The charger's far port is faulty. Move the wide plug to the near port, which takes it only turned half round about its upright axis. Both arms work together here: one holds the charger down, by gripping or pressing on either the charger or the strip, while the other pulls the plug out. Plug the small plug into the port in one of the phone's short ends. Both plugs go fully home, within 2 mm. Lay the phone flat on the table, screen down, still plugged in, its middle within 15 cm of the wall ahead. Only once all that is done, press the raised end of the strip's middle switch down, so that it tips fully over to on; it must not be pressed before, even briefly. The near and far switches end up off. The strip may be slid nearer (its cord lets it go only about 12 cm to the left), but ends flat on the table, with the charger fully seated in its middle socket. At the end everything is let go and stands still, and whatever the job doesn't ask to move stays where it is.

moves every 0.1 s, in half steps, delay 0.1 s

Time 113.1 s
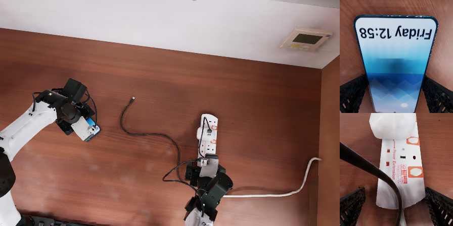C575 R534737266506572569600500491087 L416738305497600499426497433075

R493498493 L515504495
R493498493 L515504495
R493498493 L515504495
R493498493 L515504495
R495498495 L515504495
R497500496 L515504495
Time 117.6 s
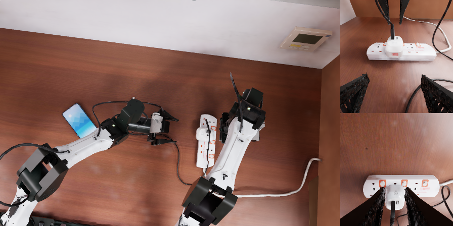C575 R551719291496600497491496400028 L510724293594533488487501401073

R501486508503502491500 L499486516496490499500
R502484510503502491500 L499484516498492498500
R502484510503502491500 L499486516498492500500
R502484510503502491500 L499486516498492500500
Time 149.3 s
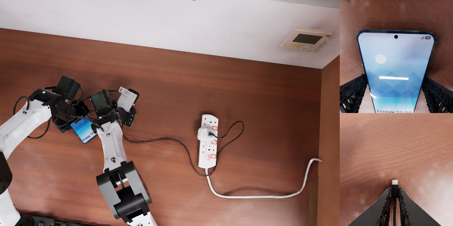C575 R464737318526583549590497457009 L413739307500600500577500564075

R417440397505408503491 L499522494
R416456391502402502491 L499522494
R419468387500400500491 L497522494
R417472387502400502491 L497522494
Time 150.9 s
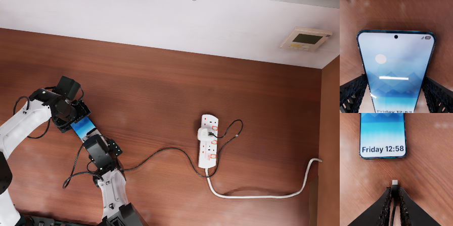C575 R438738281467584543579500562009 L413739307500600500577500564075

R472480505505494507491 L499522494
R472480505505494505491 L499522494
R472480503503494506491 L497522494
R474480503503494506491 L497522494
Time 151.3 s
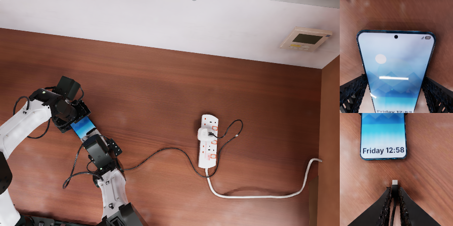C575 R438738281466584543579500562009 L413739307500600500577500564075

R474478505503494506491 L497522494
R474478505503494506491 L497522494
R474478505503494506491 L497522494
R474480505503494506491 L497522494
R474480503505494505491 L499522494
R478482502503496506491 L497522494
R482486501503496506491 L497522494
R484486503503496506491 L497522494
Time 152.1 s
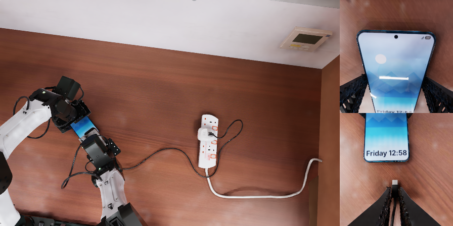C575 R437737281465583543578500563009 L413739307500600500577500564075

R484486503503496506491 L497522494
R484486503503496506491 L497522494
R484486503503496504491 L497522494
R486486502503498504491 L499522494
R484486503503498504491 L499522494
R484486503503498504491 L497522494
R484486503503498504491 L497522494
R487486504503498504491 L497522494
R487486504503498506491 L497522494
R489486504 L497522494
R488488502 L497522494
R488488502 L497522494
R488488502 L497522494
R488488502 L497522494
R488488502 L497522494
R490488502 L497522494
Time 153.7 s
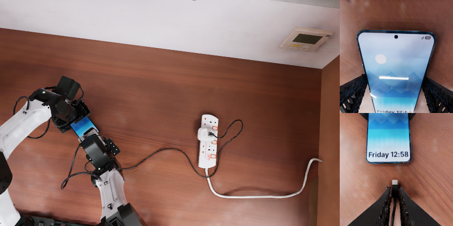C575 R436737281465583543577500563009 L413739307500600500577500564075

R492490503 L497522494
R495490505 L497522494
R497490505 L497522494
R497490505 L497522494
R497492505 L499522494
R497492505 L499522494
R497492505 L497522494
R497492505 L497522494
R497492505 L499522494
R498492502 L499522494
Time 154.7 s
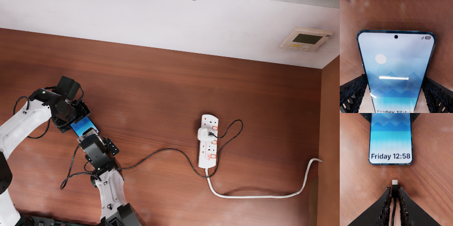C575 R435736281463582543577501564009 L413739307500600500577500564075

R498494502 L497522494
R500496500 L497522494
R500494500 L497522494
R493500505 L497522494
R487504508 L497522494
R485506509 L497522494
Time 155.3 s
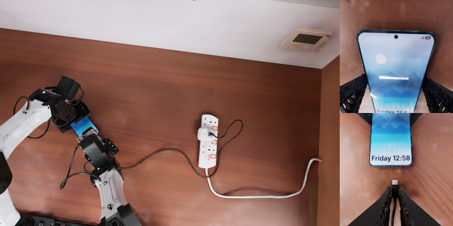C575 R434735282463582544577501564009 L413739307500600500577500564075

R489514506 L497522494
R492518503 L497522494
R491518506 L497522494
R491518508498500498491 L497522494
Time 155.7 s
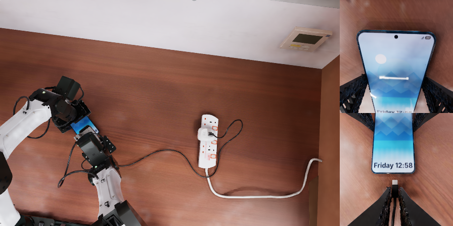C575 R432736284462581544576501565009 L413739307500600500577500564075

R491518508 L497522494
R495516505 L499522494
R498512500 L497522494
R500510498 L497522494
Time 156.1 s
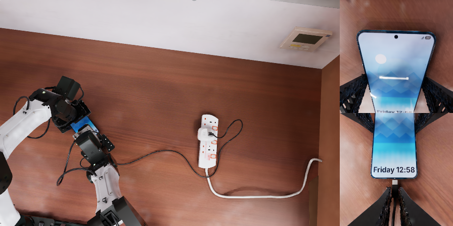C575 R430737285462581544576501565009 L413739307500600500577500564075

R500508500 L497522494
R500508500 L497522494
R500508500 L497522494
R500508500 L497522494
R500508500 L497522494
R500506500 L497522494
R502504500 L497522494
R502504500 L497522494
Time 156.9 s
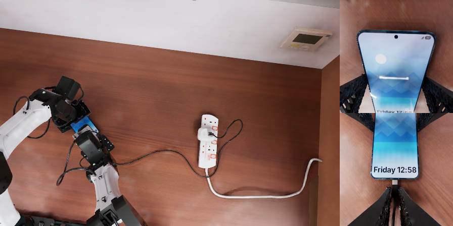C575 R430738285462582543576501565009 L413739307500600500577500564075

R502504500 L497522494
R502504500 L499522494
L497522494
L497522494
L497522494
L497522494
L497522494
R502504500 L497522494
R500502502 L499522494
R499504504 L497522494
R497504505 L497522494
R497504505 L497522494
R495502505 L499522494
R497504505 L499522492
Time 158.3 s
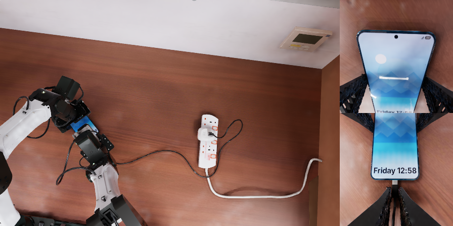C575 R430738285462582543576501565009 L413739307500600500577500564075

R495504505 L501522492
R495504507 L501522492
R493504507 L501522492
R493504507 L502522489
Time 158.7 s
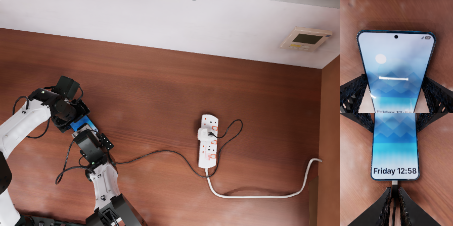C575 R429738286462582543576501565009 L413739308500600500576500564075

R492504510 L502522489
R492504510 L502522487
R493504507 L504522487494500501490
R493504507 L505522485494502501490
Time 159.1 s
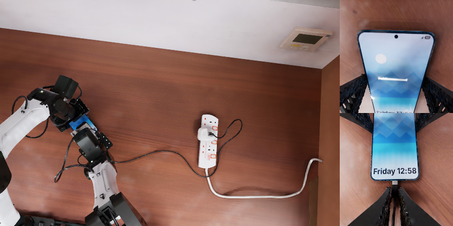C575 R428738287462582543576501565009 L412739308500600501576499566075

R498504502 L505522485494502501490
L505522485494502501490
R500504500 L505522485494502501490
R500504500 L505522485494502501490
R500504500 L505522485494502501490
R500504500 L505522485494502501490
R500504500 L505522485494502501490
R500504500 L505522485494502501490
R498504500 L505522485494502501490
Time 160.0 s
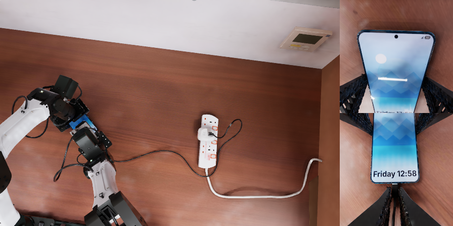C575 R428738288462582543576501565009 L412739308500600501575499566075

R498504500 L505522485494502501490
L505522485494502501490
L505522485494502501490
L505522485494502501490
R500502500 L505522485494502501490
R500500500 L505522485494502501490
R500500500500500500521 L504516489
R500500500500500500521 L503512491496502501490
R509468492500500500518 L501506496498500500490
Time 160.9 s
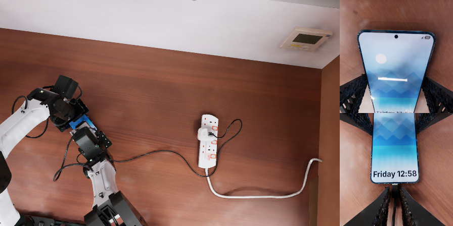C575 R427738288462582543576501565021 L412739308500600501575499566075

R522438484498502502500 L502500500500500500490
R542402486493506518508 L509478503503504493490
R557368498492512536507 L515456505506506487490
R577366511484518560513 L524430510512510474490
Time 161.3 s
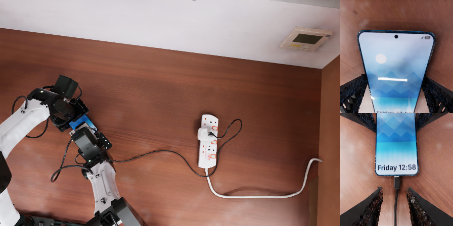C575 R430732286462583540577505564036 L412739308500600501576499565075

R591386510475520574510 L534404518520512462490
R591414500463518580515 L550382528531516444490
R581424490458514585511 L564360537541520432490
R561422491459512589514 L571360536543524421490
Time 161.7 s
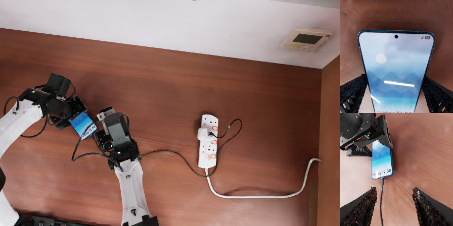C575 R446715294442571541579537548055 L414733311516598507577483562075

R548418495462512592510 L574368529542526417490
R529422503464512592512 L577380521540530416490
R521440504457512589507 L578380515538532416490
R514468500451508580508 L577374511538532416490
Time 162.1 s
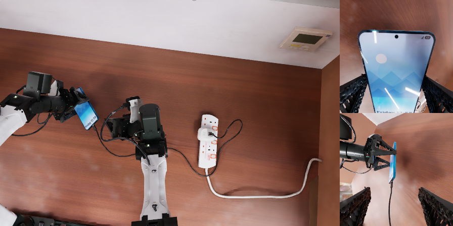C575 R455702301421544543560572536072 L422723319551582524567444548075

R513486496446506573505 L577368509538532416490
R513490496448506564506 L569368502535530423490
R513494496449504556500 L562376495526530430490
R514500500448506552505 L552392487517528438490
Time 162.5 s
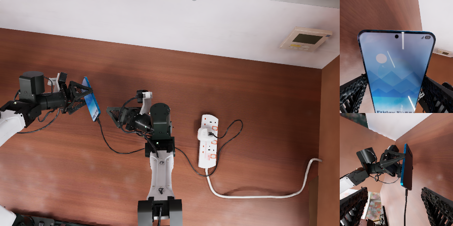C575 R457695307412518544531592525080 L431714325579552532546415525075

R515502503450506550500 L547406488514526445490
R506508509451506543505 L538428485506524452490
R497512515454506539500 L533444482499522458490
R488512514464504525500 L529450483498522464490
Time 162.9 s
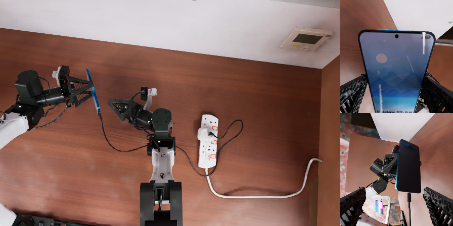C575 R457693310411503545509599512086 L437703328592524531523403507075

R480506514474504515500 L525450483496520468490
R482492511487504506500 L523454484495518474490
R488488510496504503500 L523458484496518476490
R499492508 L520462486497516482490
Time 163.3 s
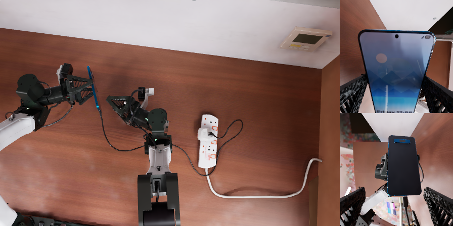C575 R453695312410501544501600498087 L439700329596509528508400502075

R505494505 L518466487495514485490
R505496503 L516464489496512489490
R504494501 L514460489499510492490
R504494501 L513460492501508494490
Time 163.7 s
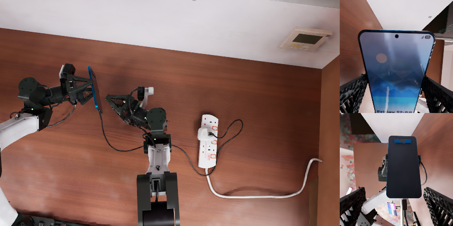C575 R453695313411501545500600498087 L439700329597503525502400504075

R504494501 L511458492505508495490
R504494501 L513462492506508497490
R504494501 L513464492506508497490
R504494499 L511462494506506497490
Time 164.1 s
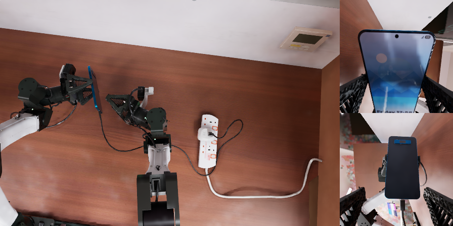C575 R453695313411501545500600497087 L439699328597502524501400506075

R504494499 L511462494506506497490
R504494499 L511462494506506497490
R504494497 L511462494508506497490
R504494497 L511462494508506497490
R504494497 L511462494508506497490
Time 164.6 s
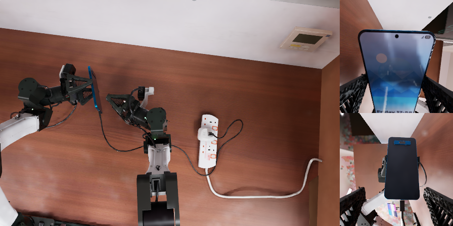C575 R453695313411502546500600497087 L439699328597502524501400506075

R504494497 L511464494506506497490
R504494497 L511464494506506497490
R504494497 L511464494508508497490
R487504506500498500500 L511464494508506499490
R470514514496496501500 L511462494508506499490
R457522522496494501500 L511460494508506499490
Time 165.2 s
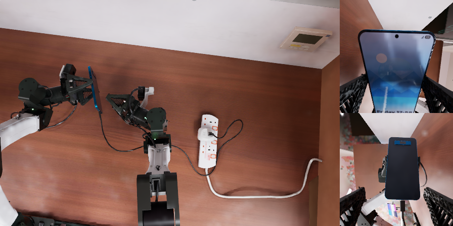C575 R452695313411501546500600497087 L440700328597502524501400507075

R453532523492494501500 L511458494510506498490
R467534518490496502500 L511456494510506498490
R473524517492498501500 L511456494511506496490
R473516517 L511456494511506496490
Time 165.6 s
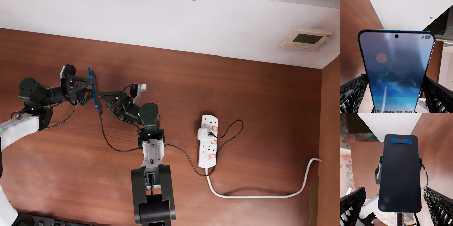C575 R446697316410502543500600496087 L439700328597503524501400508075

R473514517 L511458494510506498490
R478516512 L511462494508506499490
R482516511 L511460494508506499490
R484516511 L511456494510506498490
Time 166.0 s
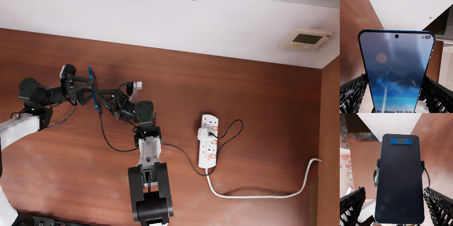C575 R443697318410502543500600496087 L439700328597503524501400507075

R480516512 L511456494510506498490
R478516512 L511456494512506498490
R479516510 L511454494512506498490
R483514505 L511454494512506498490
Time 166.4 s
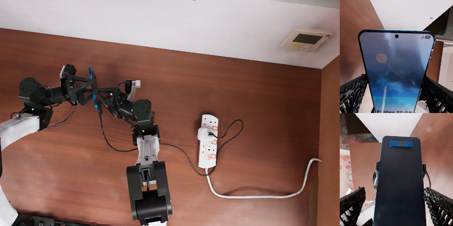C575 R441698319410502544500600496087 L439700328597503524501400508075

R484514501494496501500 L513454494511506496490
R484514499496496501500 L513454494511506496490
R484514499496496501500 L513456494512506498490
R483516497494496501500 L513458494508506499490
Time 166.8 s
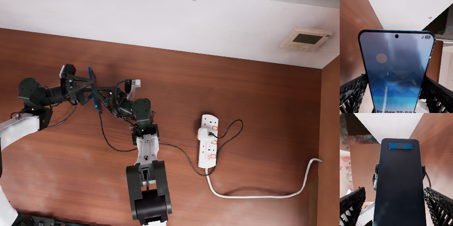C575 R441697320410502544500600496087 L439700328597502524501400507075

R483516497494496501500 L513458494510506498490
R485516497496494501500 L513456494512506498490
R485516497496494501500 L513456494511506496490
R485516497494494501500 L513456494512506498490
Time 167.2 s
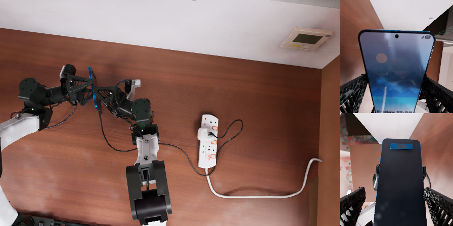C575 R441697320411502545500600496087 L439700328597503524501400508075

R485516497494496501500 L513458494510506498490
R485516497494496501500 L513458494510506498490
R485516497496496501500 L513456494510506498490
R485516497496494501500 L513456494510506498490
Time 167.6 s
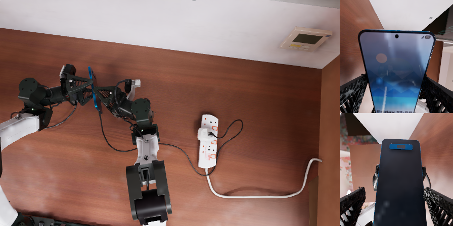C575 R441698320411502545500600496087 L439700328597503524501400507075

R498516490494494501500 L513456494511506496490
R509516484494494501500 L513454494511506496490
R517516483494494501500 L513456494510506498490
R509520482492494501500 L513460494508506499490
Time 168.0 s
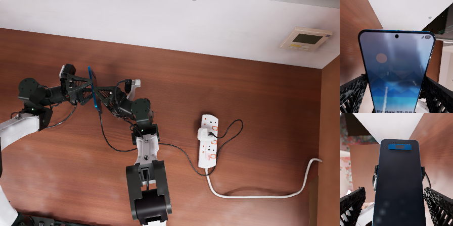C575 R441698320411502545500600496087 L439700328597502524501400507075

R502518487492492501500 L513458494510506498490
R495514493494494503500 L513454494512506498490
R489514496494494501500 L513454494512506498490
R486514500494496501500 L513454494512506498490
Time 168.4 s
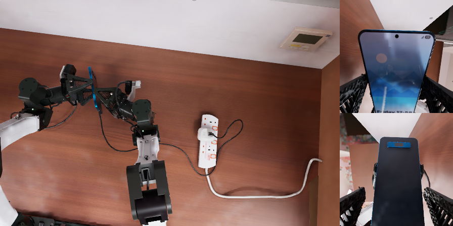C575 R441698320410502544500600494087 L439700328597503524501400508075

R485514505494496501500 L513454494512506498490
R483512505 L513454494512506498490
R482514503496496501500 L511456494511506496490
R484512499496496501500 L511456494511506496490
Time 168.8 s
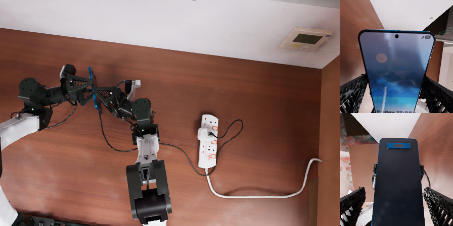C575 R441699320410503544500600494087 L439700328597503524501400508075

R484514499496496501500 L511458494509506496490
R483516497496494501500 L513460494508506497490
R483516497496496501500 L511460494508506497490
R483516497496496501500 L511460494508506497490
R483516497496494501500 L511460494508506497490
R483516497496496501500 L511460494508506497490
R483516497496496501500 L511460494508506497490
R483516497496494501500 L511460494508506499490
